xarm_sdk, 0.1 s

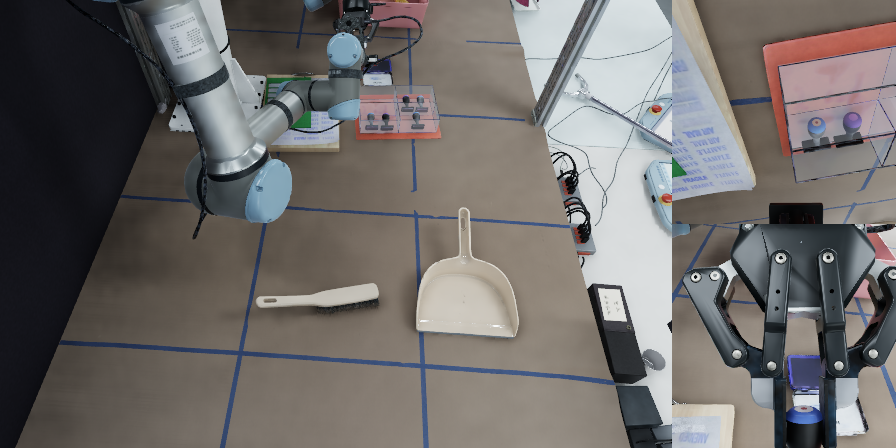R 419 17 156, 10 74 -67, 99 -1 14, 13. L 416 40 176, 8 -75 -66, 99 -1 13, 23. Camera 417 -1132 1000, -3 57 -82, 100 6 1
right.set_servo_cartesian([419.0, 17.0, 155.7, 168.2, -47.2, 98.0])
right.set_gripper_position(127)
left.set_servo_cartesian([416.5, 40.4, 176.0, 168.5, 47.6, 80.6])
left.set_gripper_position(221)

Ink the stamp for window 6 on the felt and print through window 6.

right.set_servo_cartesian([417.2, 12.7, 162.0, 168.2, -47.3, 98.0])
right.set_gripper_position(283)
left.set_servo_cartesian([415.7, 40.3, 173.3, 168.7, 47.4, 80.9])
left.set_gripper_position(0)
